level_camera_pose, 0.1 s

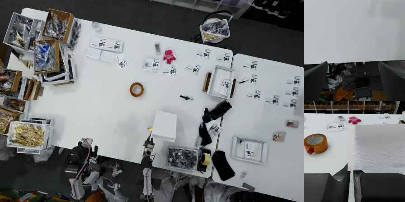R -6 1258 -188, 22 -9 97, 97 -2 -22, 4. L -453 1196 -281, 13 88 46, 97 -1 -25, 87. Camera 1503, 0 100 5, 100 0 0
R499815203522491597597498478004 L387799180513588546597499475087

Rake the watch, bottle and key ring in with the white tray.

R505817209517495598598499483000
